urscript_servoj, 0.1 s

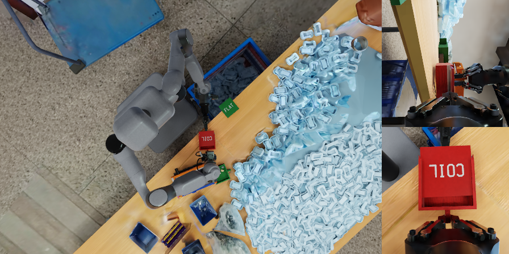R joints -141 -81 92 82 34 -9 -61, 404 95 23, -20 16 -97, 64 77 0, 9. L joints -69 49 149 -111 -107 21 36, 307 176 29, 77 -64 0, 0 0 100, 0. Camera 153 167 2011, 3 -2 -100, 69 72 1
servoj([-2.4627, -1.4066, 1.6130, 1.4385, 0.5980, -0.1564, -1.0731]) # right
rq_move(229) # right
servoj([-1.1969, 0.8584, 2.5944, -1.9307, -1.8639, 0.3711, 0.6322]) # left
rq_move(255) # left

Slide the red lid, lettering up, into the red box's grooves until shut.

rq_move(255) # right
servoj([-1.1627, 0.8511, 2.5749, -1.9237, -1.8572, 0.3771, 0.6707]) # left
